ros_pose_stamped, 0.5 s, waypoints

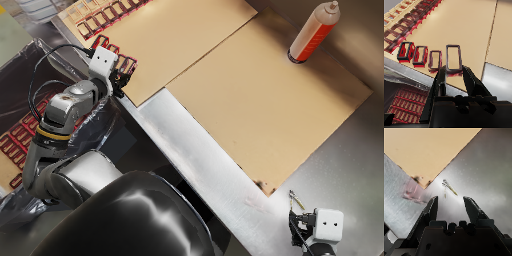R 254 -196 47, 47 39 -79, 63 -78 -1, 49. L 177 367 58, 71 26 -65, 35 -94 1, 27. Camera 90 7 693, 18 19 -96, 73 -68 0
right_pose: {position: {x: 0.2542, y: -0.1964, z: 0.0472}, orientation: {x: -0.893, y: -0.314, z: -0.302, w: 0.110}}
right_gripper: {position: 0.0495}
left_pose: {position: {x: 0.1771, y: 0.3666, z: 0.0584}, orientation: {x: -0.894, y: -0.163, z: -0.411, w: 0.071}}
left_gripper: {position: 0.0274}

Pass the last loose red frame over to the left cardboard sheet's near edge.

right_pose: {position: {x: 0.2535, y: -0.1985, z: 0.0462}, orientation: {x: -0.896, y: -0.310, z: -0.300, w: 0.108}}
right_gripper: {position: 0.0502}
left_pose: {position: {x: 0.1772, y: 0.3666, z: 0.0585}, orientation: {x: -0.894, y: -0.163, z: -0.411, w: 0.071}}
left_gripper: {position: 0.0137}
